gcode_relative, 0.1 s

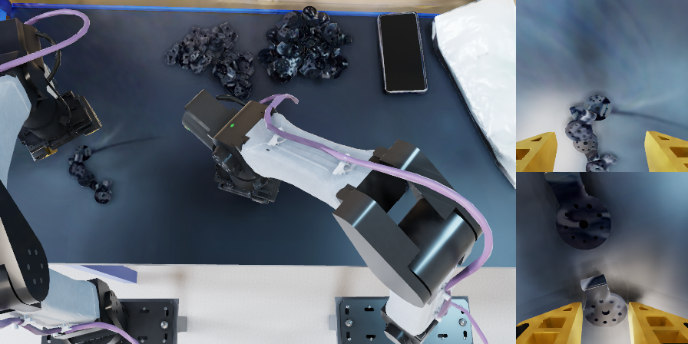R 220 12 18, 0 1 -100, -32 -95 -1, 27. L 293 300 65, 8 2 -100, 50 -87 2, 54. Camera 1 -4 854, 28 0 -96, -1 -100 0

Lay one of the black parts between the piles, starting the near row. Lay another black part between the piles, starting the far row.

T1 G91 G1 X-0.1 Y-0.2 Z0.4 A0.0 B0.0 C0.0 S14.5
T2 G91 G1 X0.5 Y-0.2 Z-0.1 A-0.1 B0.1 C0.1 S55.4
